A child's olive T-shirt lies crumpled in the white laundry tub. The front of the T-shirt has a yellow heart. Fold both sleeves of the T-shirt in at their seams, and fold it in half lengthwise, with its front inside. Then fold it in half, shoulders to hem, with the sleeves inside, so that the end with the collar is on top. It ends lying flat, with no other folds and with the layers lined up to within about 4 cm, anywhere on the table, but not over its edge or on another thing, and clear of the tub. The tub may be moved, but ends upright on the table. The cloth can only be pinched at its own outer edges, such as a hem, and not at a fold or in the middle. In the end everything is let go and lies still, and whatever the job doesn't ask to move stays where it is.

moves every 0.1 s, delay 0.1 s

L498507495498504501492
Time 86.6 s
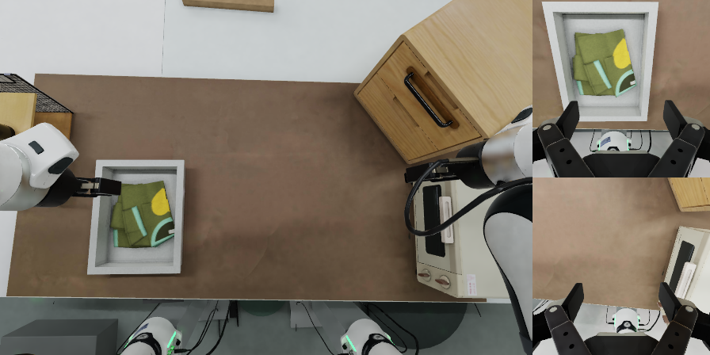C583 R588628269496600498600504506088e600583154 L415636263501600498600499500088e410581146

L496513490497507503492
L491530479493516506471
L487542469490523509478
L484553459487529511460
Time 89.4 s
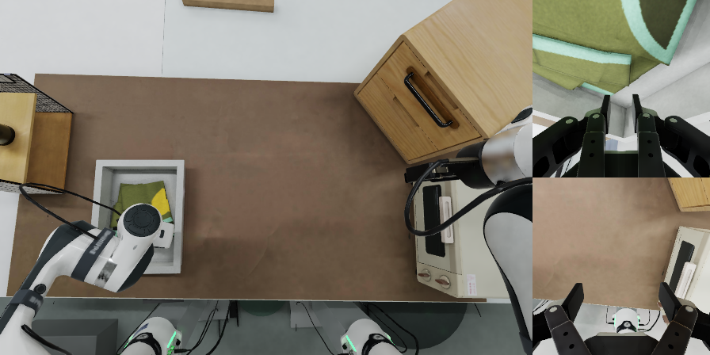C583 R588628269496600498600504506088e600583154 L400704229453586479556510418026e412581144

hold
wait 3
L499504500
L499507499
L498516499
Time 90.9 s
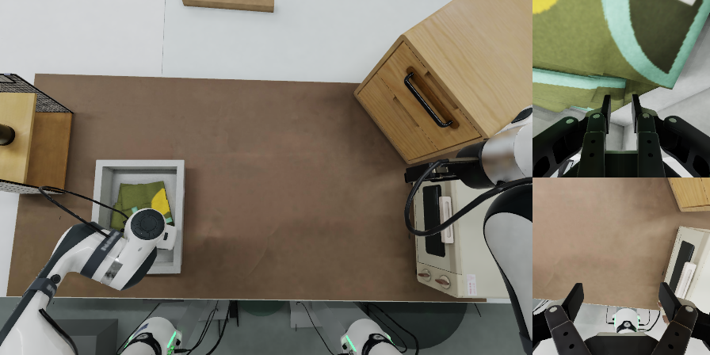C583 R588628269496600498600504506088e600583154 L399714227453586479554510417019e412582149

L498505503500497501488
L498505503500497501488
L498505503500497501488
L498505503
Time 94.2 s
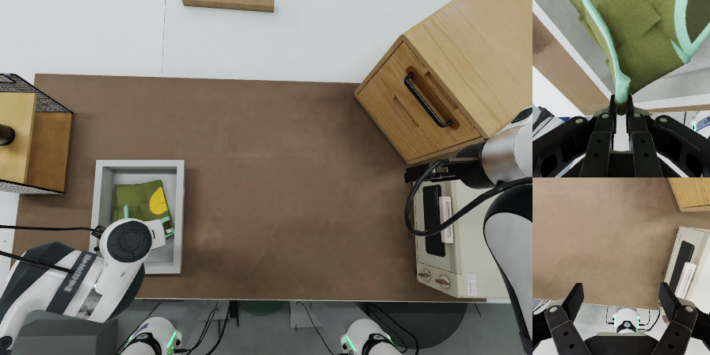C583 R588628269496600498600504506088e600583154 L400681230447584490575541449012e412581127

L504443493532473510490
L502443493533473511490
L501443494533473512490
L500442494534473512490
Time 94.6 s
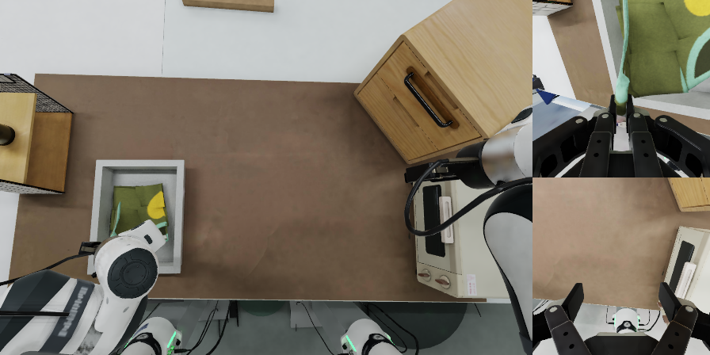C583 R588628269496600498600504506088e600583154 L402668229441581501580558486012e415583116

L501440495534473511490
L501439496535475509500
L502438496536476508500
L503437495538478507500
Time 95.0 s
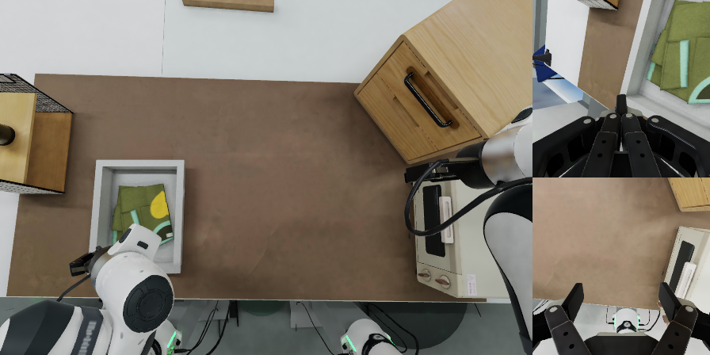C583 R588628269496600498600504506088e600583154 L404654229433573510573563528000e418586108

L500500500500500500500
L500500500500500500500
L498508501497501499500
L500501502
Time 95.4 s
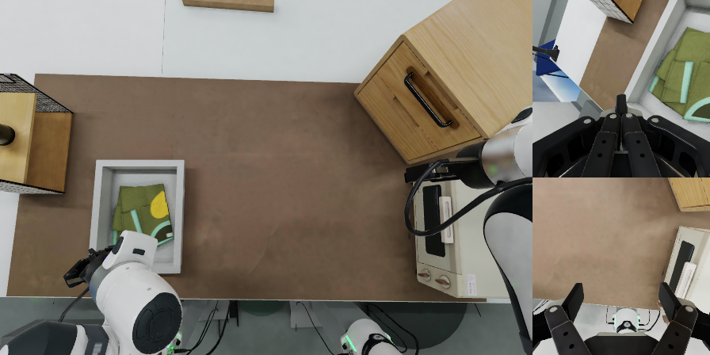C583 R588628269496600498600504506088e600583154 L404650229429569513568561541000e421588105

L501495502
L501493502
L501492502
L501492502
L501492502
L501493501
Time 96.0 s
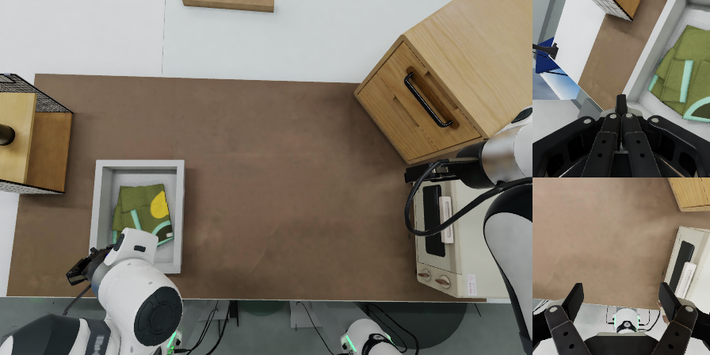C583 R588628269496600498600504506088e600583154 L404650229430570513568560542000e420587105

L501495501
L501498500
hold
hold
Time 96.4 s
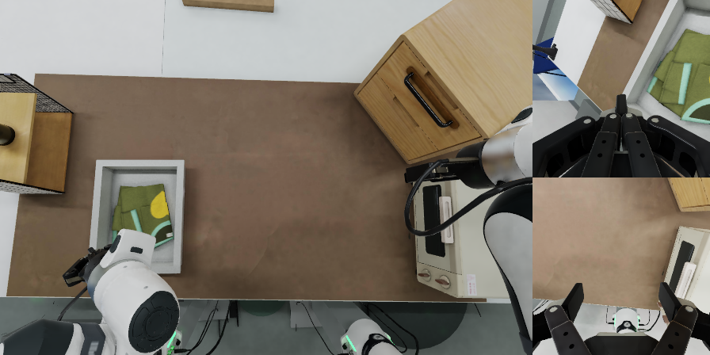C583 R588628269496600498600504506088e600583154 L404648230430570515568559543000e420588105

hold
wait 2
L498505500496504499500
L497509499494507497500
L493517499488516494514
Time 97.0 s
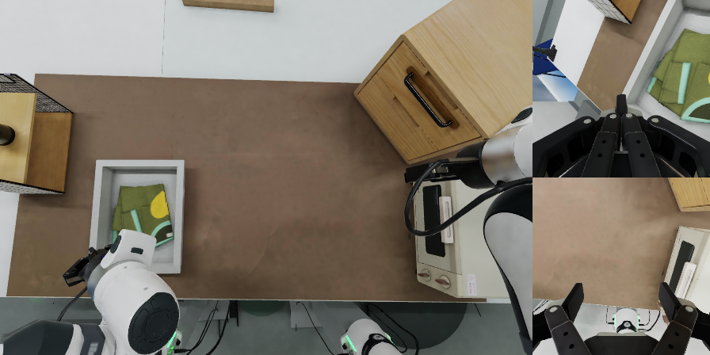C583 R588628269496600498600504506088e600583154 L404649230431571515570560540000e419588104

L491524498483523492505
L489530496479529489509
L489534493476532487500
L490535492475533486507
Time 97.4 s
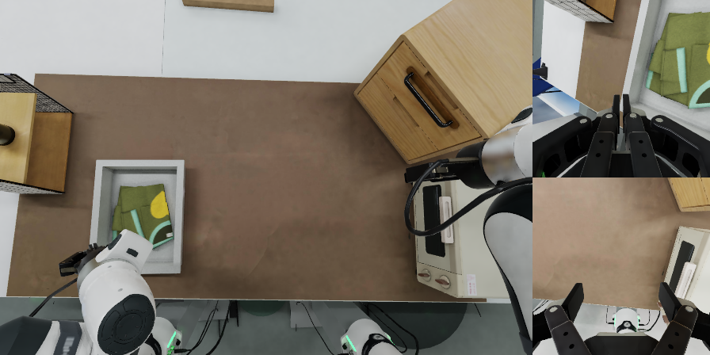C583 R588628269496600498600504506088e600583154 L400656231441579517580559509009e413587104

L491535492475534486500
L492535493475535486508
L493534493475535486500
L493534494475535486508
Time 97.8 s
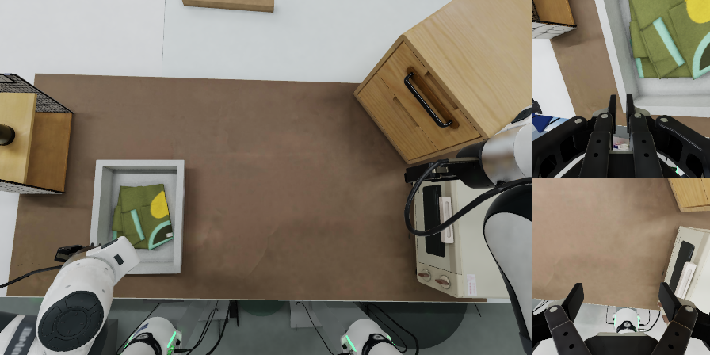C583 R588628269496600498600504506088e600583154 L396665230454588513583548471015e407587104

L494535496474535486500
L494535498474534486507
L495534499475533487500
L497527501479526489505
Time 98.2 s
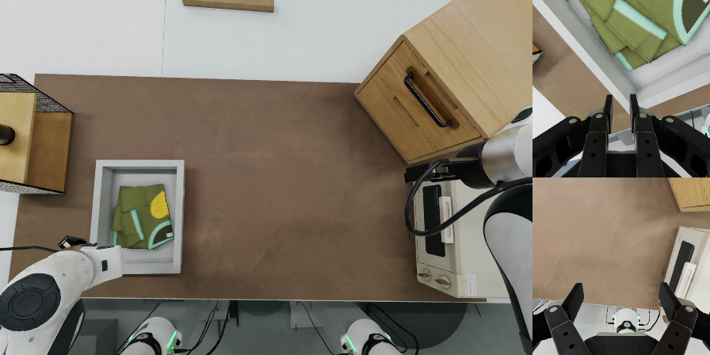C583 R588628269496600498600504506088e600583154 L392675227468595504570526434023e401586107

L498519504484520491500
L501509505490512494500
L503502505494506496500
L504499504496503498500
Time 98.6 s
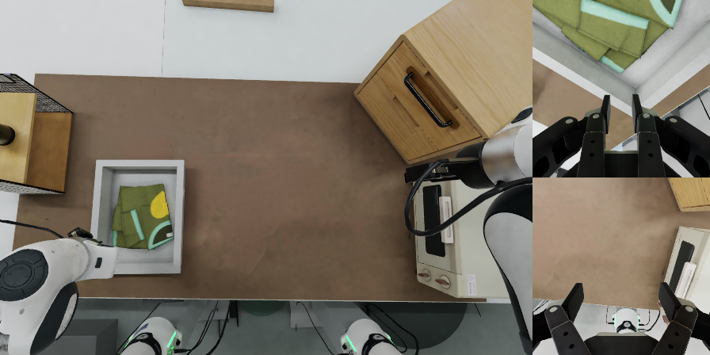C583 R588628269496600498600504506088e600583154 L390682227475597495556511418026e399584114

L504497503497501498500
L504497502497500498500
L503498502497500498500
L502498501
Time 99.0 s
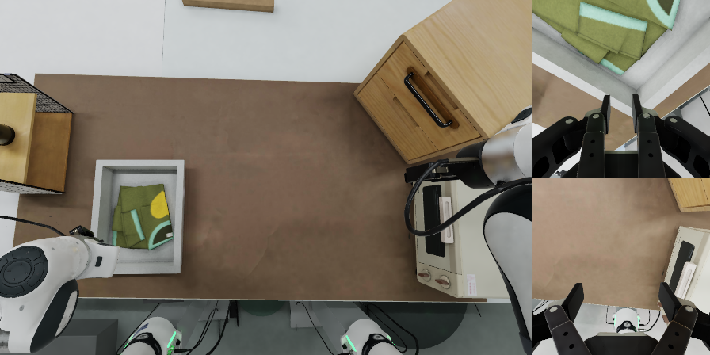C583 R588628269496600498600504506088e600583154 L391681228476597496555510417026e399584115

hold
L500499498
L499499498
L500499498
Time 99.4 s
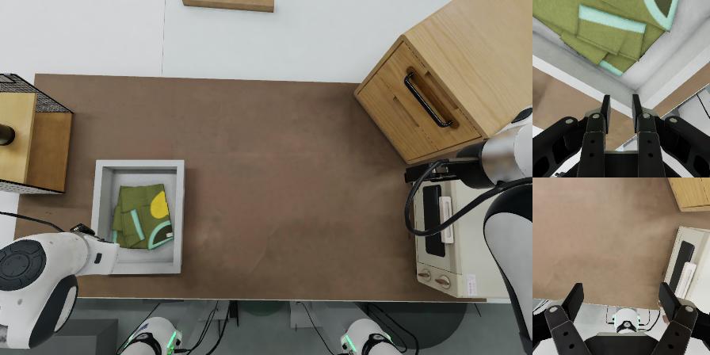C583 R588628269496600498600504506088e600583154 L391681228477597493555508417026e400583117

L500499498
hold
hold
hold
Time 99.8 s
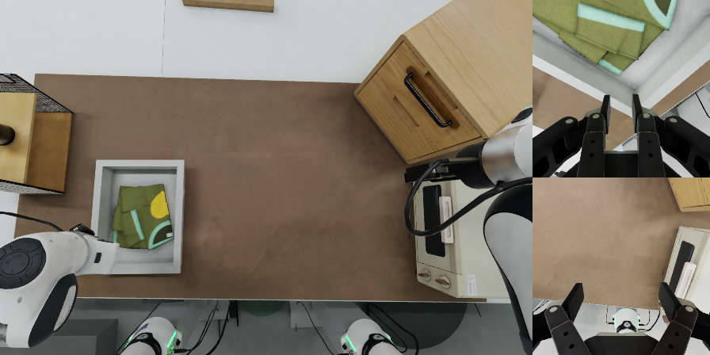C583 R588628269496600498600504506088e600583154 L391681228477597492555507417026e400583118

L503507499499500502500
L506515499498501503500
L512533499494501507500
L517550499491502511500
L519561501490502514500
L517565504491502515500
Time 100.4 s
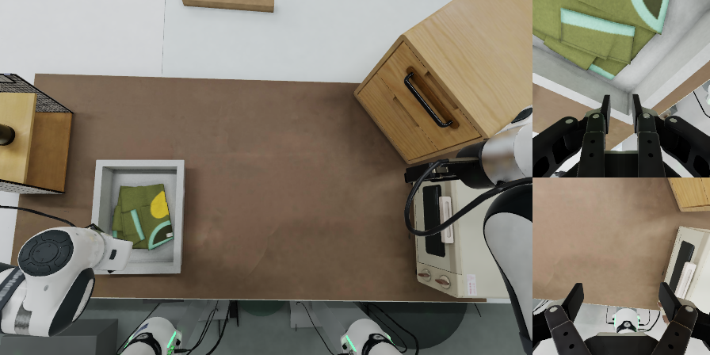C583 R588628269496600498600504506088e600583154 L396690226471594485553503415026e402582125

L510558507495502512500
L503550508498501509500
L496539508501501506500
L493532507502500504500
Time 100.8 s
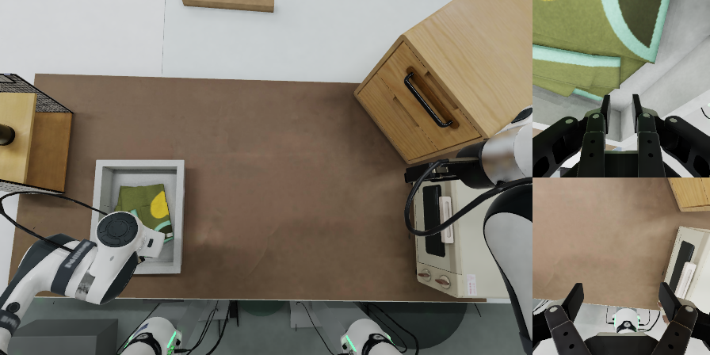C583 R588628269496600498600504506088e600583154 L400704225463590478552501414026e407581138

L493527506503500503500
L493527504504500502500
L493523504504501502500
L492520503504501501500
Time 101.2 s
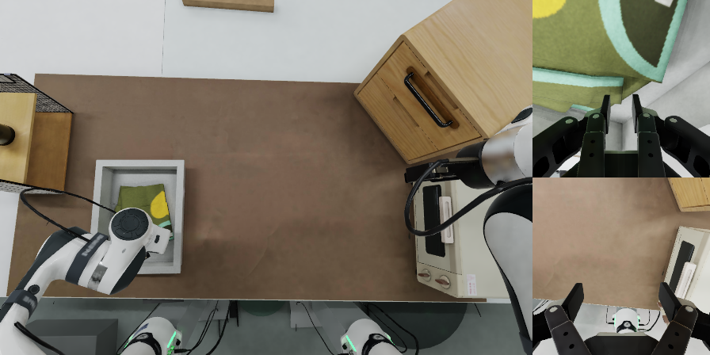C583 R588628269496600498600504506088e600583154 L400712226461589477552501414026e409581145

L493514503504500501500
L493510503504500501500
L494507503504500501500
L494507503504500501500
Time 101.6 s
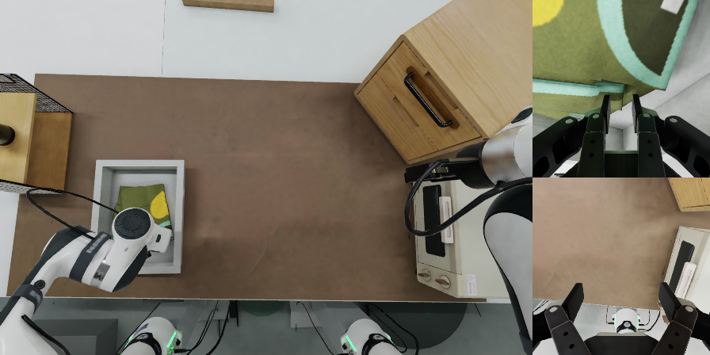C583 R588628269496600498600504506088e600583154 L399714226461589477552501414026e409581147

L494507503504501501500
L494507503504501501500
L495506502503500501500
L497504500
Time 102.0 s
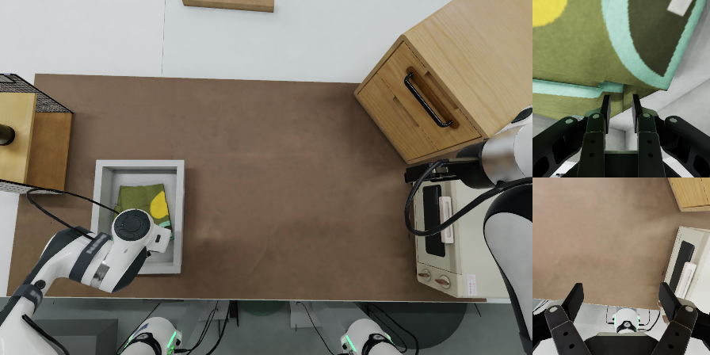C583 R588628269496600498600504506088e600583154 L398715227461590480551503414026e409581147

hold
hold
hold
hold
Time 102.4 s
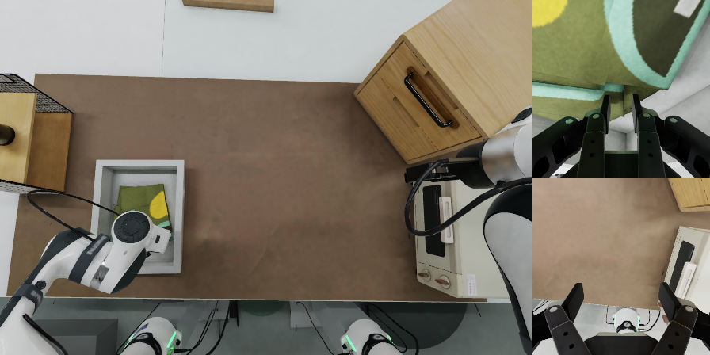C583 R588628269496600498600504506088e600583154 L398716227460590480552504414026e409581147

hold
hold
L501499500500500500474
L501499500500500500474
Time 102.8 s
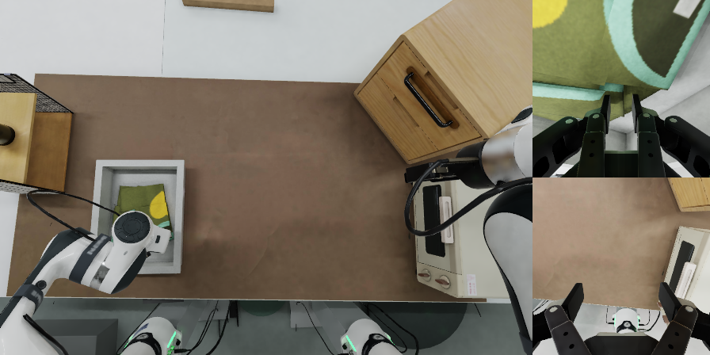C583 R588628269496600498600504506088e600583154 L398716227460590480551504414026e409581147

L500499500500500500475
L500499500500500500488
L500499500500500500488
L500499500500500500488
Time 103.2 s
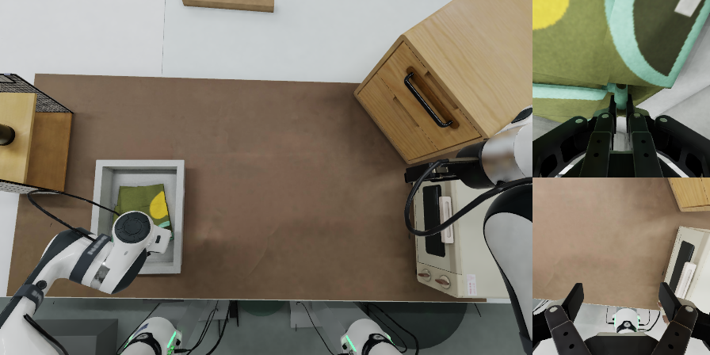C583 R588628269496600498600504506088e600583154 L398716227460590480551504414012e409581147

hold
hold
hold
hold
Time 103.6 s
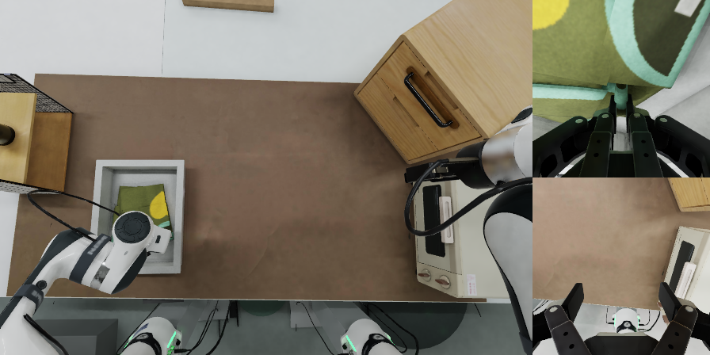C583 R588628269496600498600504506088e600583154 L398716227460590480551504414012e409581147

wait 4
L500495500
L500491500501499501490
L500482500502497501490
L500474499502496502490
L500461498503494503490
L500452496504493503490
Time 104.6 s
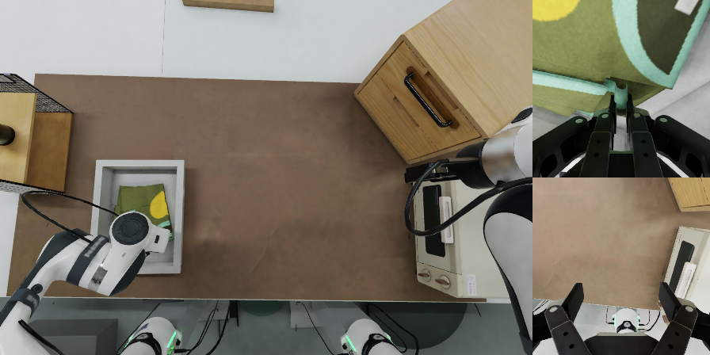C583 R588628269496600498600504506088e600583154 L398712228460590482553507416012e408581144

L501443496506490504490
L502438494507488504490
L503438493510485505490
L505439493512482505490
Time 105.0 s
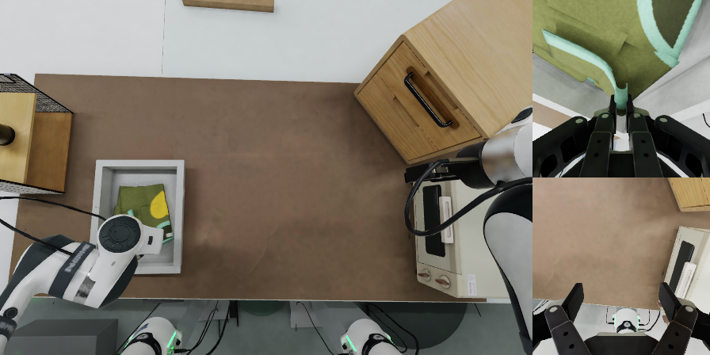C583 R588628269496600498600504506088e600583154 L398697228457589485560515422012e407581134

L506443492516479506490
L506446492519476507490
L506450492523474509490
L505452492525472511490
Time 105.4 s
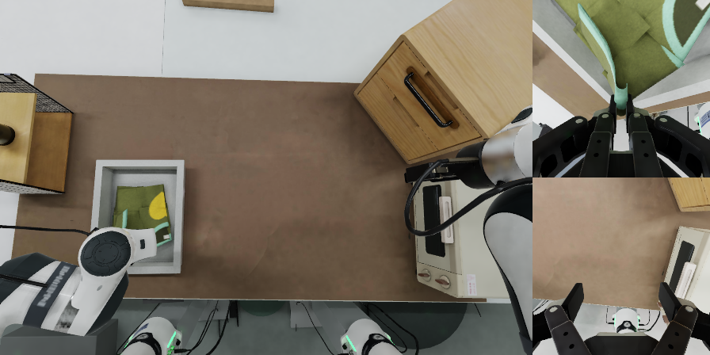C583 R588628269496600498600504506088e600583154 L399680228454589492573533440012e405582122

L504453493527471512490
L504453493528470512490
L503453493528469512490
L503453494529469512490
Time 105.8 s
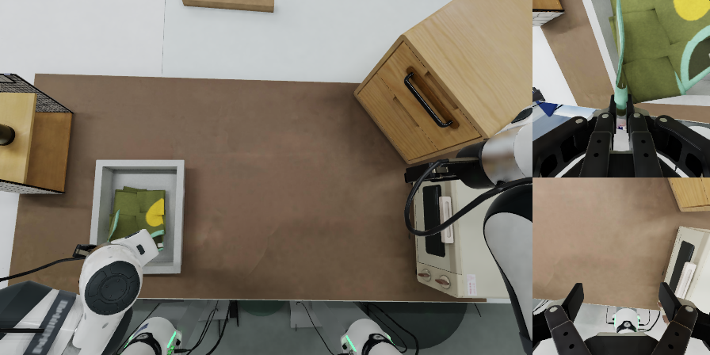C583 R588628269496600498600504506088e600583154 L401667227446584503581553476012e407584112

L503452495529470511490
L504452496530471510490
L504451496531472509490
L505450495533474508490
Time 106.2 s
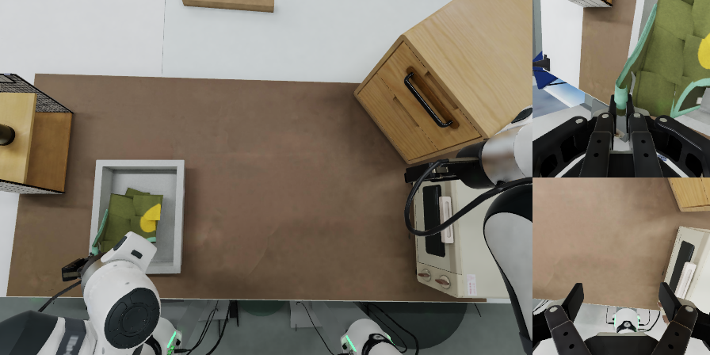C583 R588628269496600498600504506088e600583154 L402653226435575510576562519012e411586106

L506449495535476507490
L507447495536477506490
L507446494537479505490
L507446494538480505490
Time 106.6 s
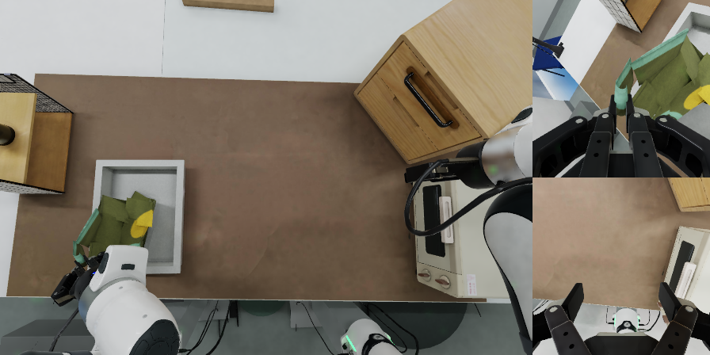C583 R588628269496600498600504506088e600583154 L405639226427565520563552558012e415590099

L507446494539481505490
L507446494539481505490
L507446494540481504490
L507446494540481504490
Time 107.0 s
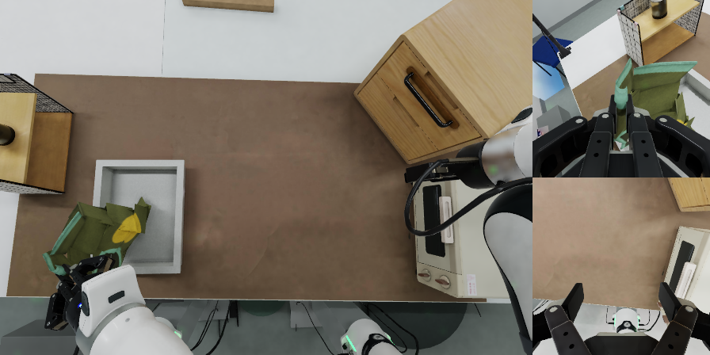C583 R588628269496600498600504506088e600583154 L407623225420552530548525584012e421594092

L508445494540482503490
L509444494540483503490
L509443494540485502490
L510441494541486501490
